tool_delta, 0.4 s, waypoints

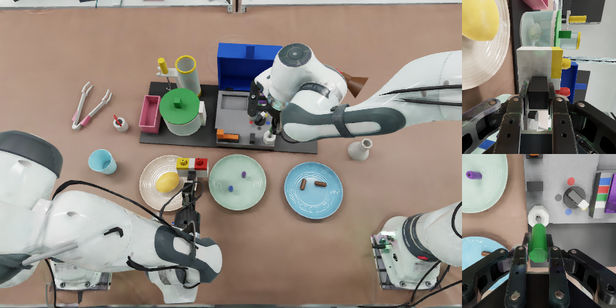R 135 881 419, 1 100 -1, 9 1 100, 22. L -134 911 246, 0 27 96, 0 -96 27, 22. Camera 1034, -1 94 34, 100 1 0

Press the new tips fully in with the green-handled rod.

R546475423502500496478 L500500500500500500478
